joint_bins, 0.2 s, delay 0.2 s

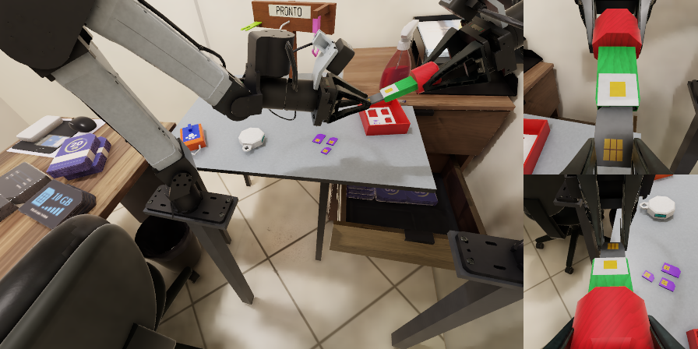R joints 11 85 69 -78 -56 -94, 208 -130 217, -20 81 -56, 98 22 -3, 40. L joints -50 78 25 40 26 4, 187 -29 182, 23 -95 -20, -97 -23 2, 23. Camera -241 4 438, 62 29 -73, 28 -95 -14

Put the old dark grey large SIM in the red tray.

128 128 128 128 127 128 86 130 124 124 128 130 129 42
